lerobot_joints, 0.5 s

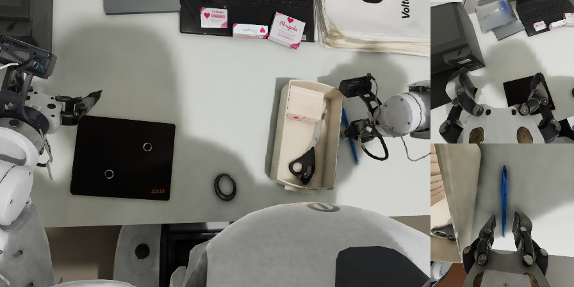R joints 32 -55 -84 -107 45 14 16, 303 -326 12, 0 0 -100, 23 -97 0, 37. L joints 110 -79 -122 -134 51 -30 -61, 353 341 208, 78 -23 -58, -30 -95 -1, 120. Camera 143 189 861, 15 -18 -97, -2 -98 18
{"right_j1.pos": 32.0, "right_j2.pos": -54.9, "right_j3.pos": -83.5, "right_j4.pos": -106.9, "right_j5.pos": 45.1, "right_j6.pos": 13.8, "right_j7.pos": 16.5, "right_grip.pos": 31, "left_j1.pos": 109.9, "left_j2.pos": -78.9, "left_j3.pos": -122.1, "left_j4.pos": -134.0, "left_j5.pos": 50.6, "left_j6.pos": -30.3, "left_j7.pos": -61.1, "left_grip.pos": 100}

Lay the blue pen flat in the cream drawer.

{"right_j1.pos": 32.0, "right_j2.pos": -55.0, "right_j3.pos": -83.5, "right_j4.pos": -106.8, "right_j5.pos": 45.2, "right_j6.pos": 13.7, "right_j7.pos": 16.5, "right_grip.pos": 0, "left_j1.pos": 109.9, "left_j2.pos": -78.9, "left_j3.pos": -122.1, "left_j4.pos": -134.0, "left_j5.pos": 50.6, "left_j6.pos": -30.3, "left_j7.pos": -61.1, "left_grip.pos": 100}
